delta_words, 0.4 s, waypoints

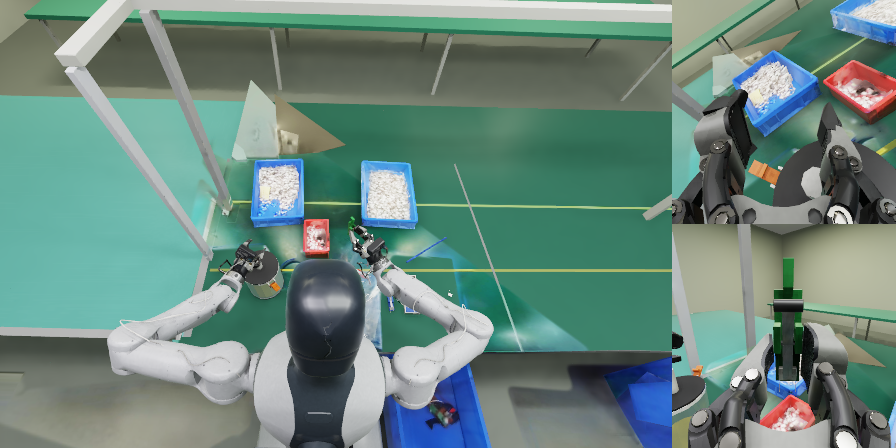R 91 984 618, -61 -41 68, 75 -3 66, 24. L -297 1103 610, 37 7 93, 84 40 -36, 57. Camera 1408, 2 84 55, 100 -2 0

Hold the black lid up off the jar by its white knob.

R close 24 L left 10 down 70 near 38 tipnear 15 ccw 8 tipright 19 open 1
